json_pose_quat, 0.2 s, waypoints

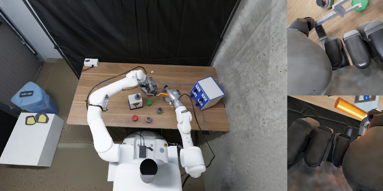R 492 -124 264, 38 25 -89, -92 22 -33, 38, tips -60 -141 229, -56 -188 227, -27 -140 130, -8 -146 122, 9 -152 116. L 514 -54 216, -70 -23 -67, 71 -11 -70, 4, tips -53 164 213, -54 177 214, -28 152 127, -8 157 118, 9 162 111. Camera -86 39 1314, 47 1 -88, 3 -100 1
{"right": {"position": [0.492, -0.124, 0.264], "rotation": [0.231, -0.624, 0.746, -0.028], "gripper": 0.038, "thumb": [-0.060, -0.141, 0.229], "index": [-0.056, -0.188, 0.227], "middle": [-0.027, -0.140, 0.130], "ring": [-0.008, -0.146, 0.122], "little": [0.009, -0.152, 0.116]}, "left": {"position": [0.514, -0.054, 0.216], "rotation": [0.179, -0.653, -0.641, 0.362], "gripper": 0.004, "thumb": [-0.053, 0.164, 0.213], "index": [-0.054, 0.177, 0.214], "middle": [-0.028, 0.152, 0.127], "ring": [-0.008, 0.157, 0.118], "little": [0.009, 0.162, 0.111]}}

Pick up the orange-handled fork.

{"right": {"position": [0.498, -0.133, 0.261], "rotation": [0.256, -0.616, 0.744, 0.047], "gripper": 0.040, "thumb": [-0.059, -0.142, 0.228], "index": [-0.056, -0.187, 0.227]}, "left": {"position": [0.513, -0.054, 0.216], "rotation": [0.117, -0.685, -0.644, 0.320], "gripper": 0.000}}
